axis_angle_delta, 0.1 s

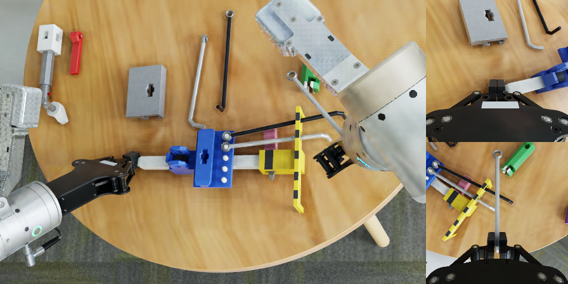R 499 -146 88, 24 25 -94, 63 -77 -4, 4. L 496 135 15, 58 -37 -73, -23 -93 28, 0. Camera 309 -208 715, 28 31 -91, 10 -95 -29

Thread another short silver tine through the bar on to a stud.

right position: -0.8 -2.5 -0.2; rotation: 0.05 -0.05 1.00 9.0; gripper: 0.0
left position: 0.0 0.0 0.0
